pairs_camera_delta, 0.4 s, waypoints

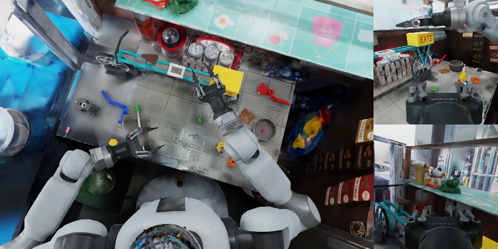R 39 -190 947, -42 -87 25, 90 -44 -4, 41. L -97 44 1038, 89 -31 33, 38 91 -15, 66. Camera 1182, 0 -18 -98

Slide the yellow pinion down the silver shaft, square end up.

R: position x=-49 y=+29 z=+22 rotation rx=-10.7 ry=+14.6 rz=-13.0 grip=-1 | L: position x=+78 y=+32 z=+23 rotation rx=-0.8 ry=+2.3 rz=+14.4 grip=-8
